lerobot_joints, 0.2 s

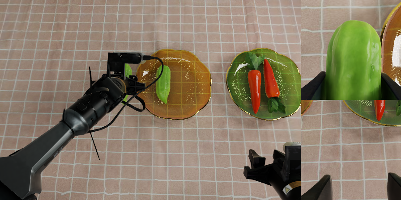R joints 0 44 -30 1 42 0, 210 -294 153, 58 0 -81, -1 -100 -1, 51. L joints -33 114 -85 20 41 -44, 429 69 83, 47 -2 -88, -5 -100 0, 46. Camera 154 -27 745, 31 2 -95, 1 -100 -2
{"right_j1.pos": -0.2, "right_j2.pos": 44.5, "right_j3.pos": -29.5, "right_j4.pos": 0.6, "right_j5.pos": 42.2, "right_j6.pos": -0.3, "right_grip.pos": 50, "left_j1.pos": -33.0, "left_j2.pos": 113.9, "left_j3.pos": -84.9, "left_j4.pos": 20.0, "left_j5.pos": 40.8, "left_j6.pos": -43.5, "left_grip.pos": 45}

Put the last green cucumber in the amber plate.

{"right_j1.pos": -0.2, "right_j2.pos": 44.5, "right_j3.pos": -29.5, "right_j4.pos": 0.6, "right_j5.pos": 42.2, "right_j6.pos": -0.3, "right_grip.pos": 51, "left_j1.pos": -38.7, "left_j2.pos": 120.3, "left_j3.pos": -100.1, "left_j4.pos": 9.5, "left_j5.pos": 47.7, "left_j6.pos": -21.5, "left_grip.pos": 0}
